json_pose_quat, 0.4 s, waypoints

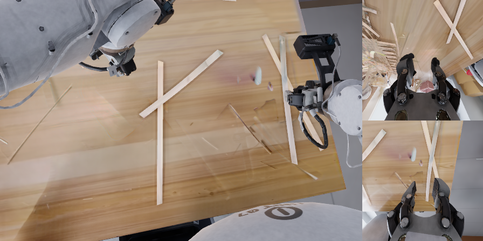R 310 -258 93, 33 0 -94, -3 -100 -1, 42. L 416 116 125, 0 -1 -100, -85 -52 0, 40. Camera 181 160 857, 14 -20 -97, -17 -97 18
{"right": {"position": [0.310, -0.258, 0.093], "rotation": [0.005, -0.985, 0.016, -0.170], "gripper": 0.042}, "left": {"position": [0.416, 0.116, 0.125], "rotation": [0.003, 0.873, -0.488, 0.002], "gripper": 0.040}}

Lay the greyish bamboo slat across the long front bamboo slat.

{"right": {"position": [0.266, -0.267, 0.059], "rotation": [0.000, -0.996, 0.038, -0.077], "gripper": 0.041}, "left": {"position": [0.424, 0.168, 0.154], "rotation": [0.002, 0.873, -0.487, 0.002], "gripper": 0.041}}
